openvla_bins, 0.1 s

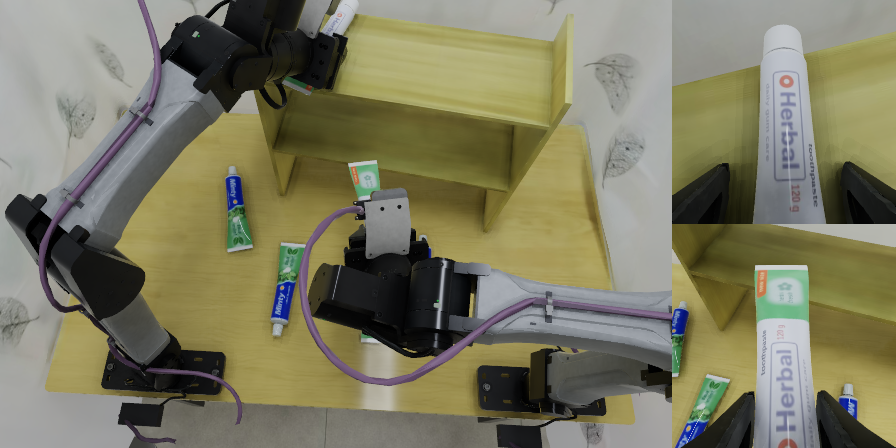R 55 10 681, -8 -52 85, 99 -12 2, 32. L -20 -249 696, 38 -36 85, 88 43 -21, 58. Camera 893, -2 -41 -91

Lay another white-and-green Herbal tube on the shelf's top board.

129 125 121 129 127 128 71 128 128 128 128 128 128 167
